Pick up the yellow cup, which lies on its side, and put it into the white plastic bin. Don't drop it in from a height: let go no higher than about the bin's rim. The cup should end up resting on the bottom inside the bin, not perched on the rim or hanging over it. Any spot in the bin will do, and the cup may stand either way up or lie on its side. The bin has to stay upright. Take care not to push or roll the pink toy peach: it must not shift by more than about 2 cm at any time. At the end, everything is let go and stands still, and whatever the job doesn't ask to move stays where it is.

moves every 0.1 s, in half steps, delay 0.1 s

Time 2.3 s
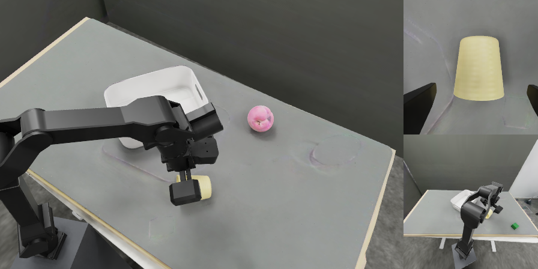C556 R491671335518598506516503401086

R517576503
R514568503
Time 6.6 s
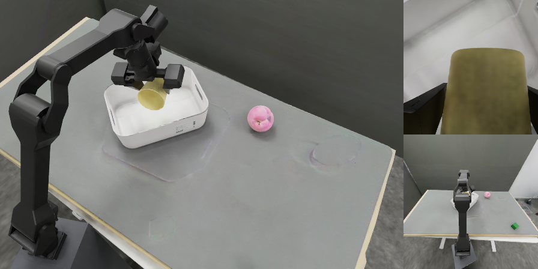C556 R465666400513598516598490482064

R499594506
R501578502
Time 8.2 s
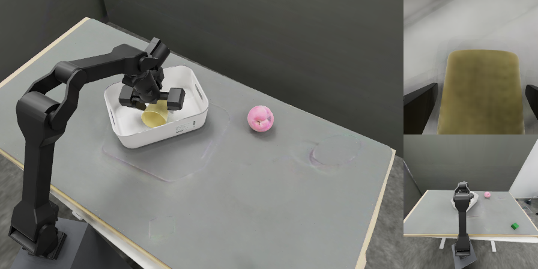C556 R464688401513598516598490481087

hold
hold
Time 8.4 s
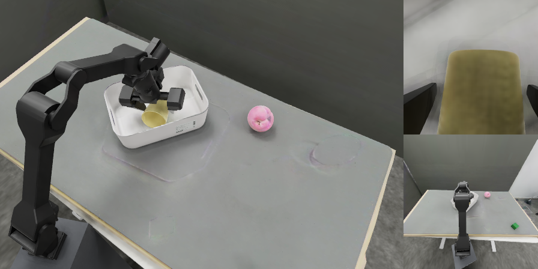C556 R464688401513598516598490481086

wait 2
R499478498
R499454498
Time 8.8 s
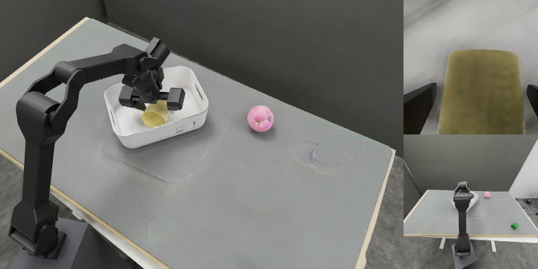C556 R464687401513598516598490481086

R497418495
R495396492
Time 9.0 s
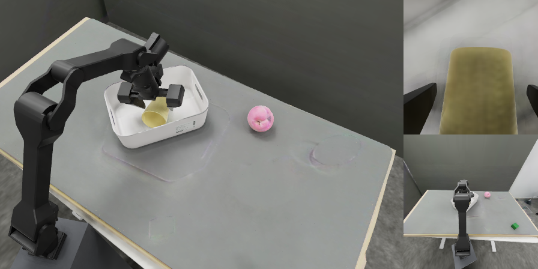C556 R464682400513598515598490482086

R489386483
R487386480
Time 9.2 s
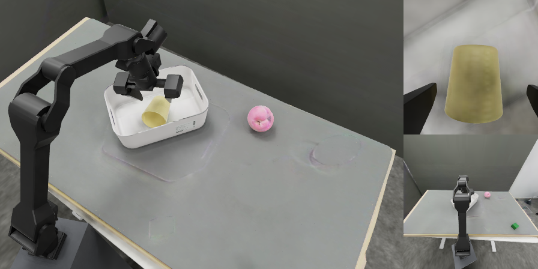C556 R464671399513598515598490481086

R487412480
R487434480
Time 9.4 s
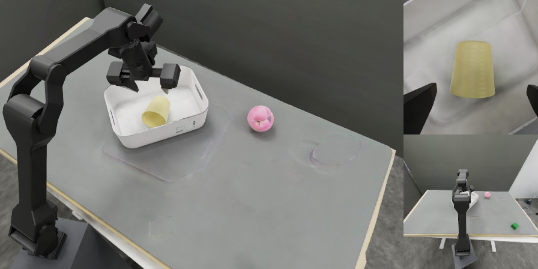C556 R462658397513598516598490482086

R492470488
R498490497
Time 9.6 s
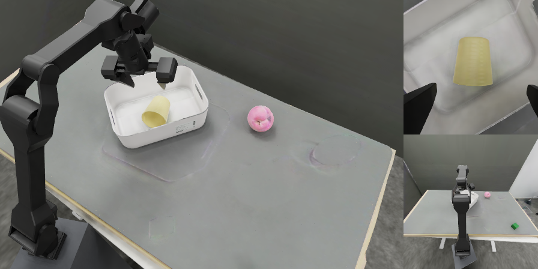C556 R461654396513598516598490481086

hold
hold
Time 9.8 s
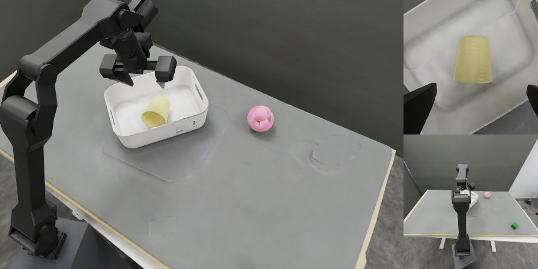C556 R461654396513598516598490481086

hold
hold
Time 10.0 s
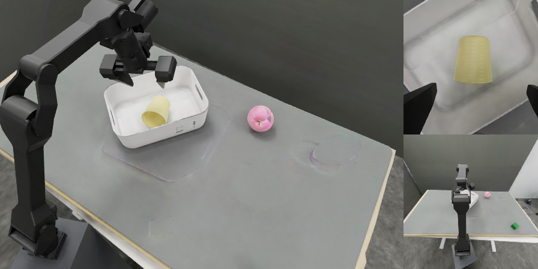C556 R461654396513598516598490481086

hold
hold
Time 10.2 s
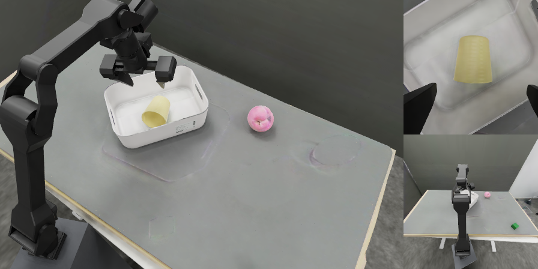C556 R461654396513598516598490481086

hold
hold
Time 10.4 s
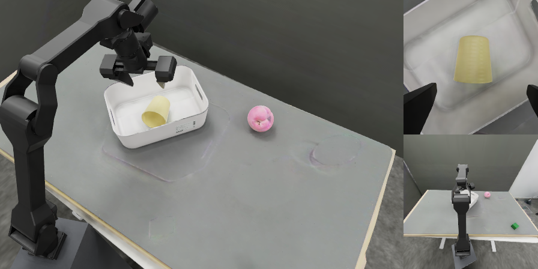C556 R461654396513598516598490481086

hold
hold
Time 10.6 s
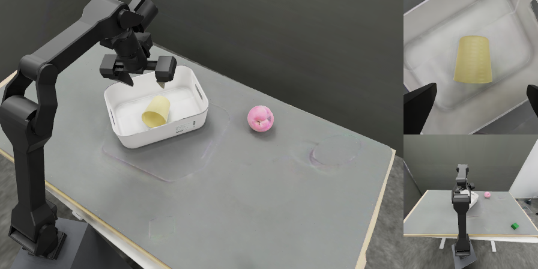C556 R461654396513598516598490481086

hold
hold
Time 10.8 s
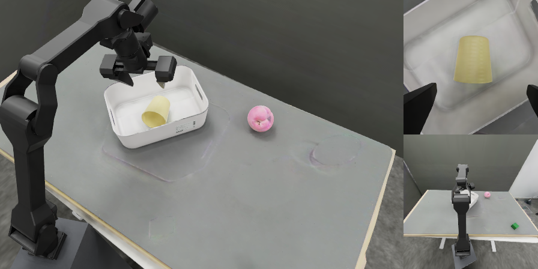C556 R461654396513598516598490481086

done
